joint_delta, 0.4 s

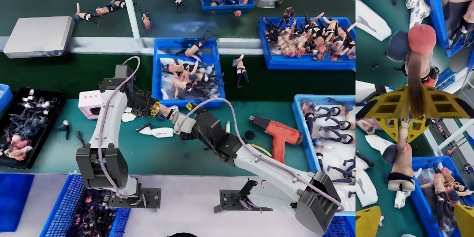R joints 47 68 42 -1 9 -40, 276 33 206, 72 55 -43, 67 -39 63, 82. L joints 2 88 81 -70 35 -61, 312 145 207, 21 -57 -79, 80 -36 47, 13. Camera -96 46 890, 47 2 -88, 2 -100 -1

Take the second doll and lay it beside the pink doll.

R506499495507507498500 L494498520498529500487
